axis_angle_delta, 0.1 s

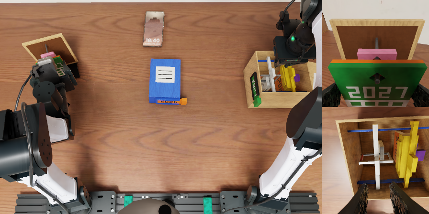R 387 -332 187, 1 0 -100, 1 -100 0, 25. L 406 362 127, 93 30 -21, 30 -95 0, 74. Camera 3 20 883, 34 0 -94, 0 -100 0

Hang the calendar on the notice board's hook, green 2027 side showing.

right position: 0.0 0.0 0.0; rotation: -0.09 -0.99 0.13 0.1; gripper: 2.5
left position: 0.6 0.2 0.1; rotation: 0.60 0.14 0.79 0.1; gripper: 3.3
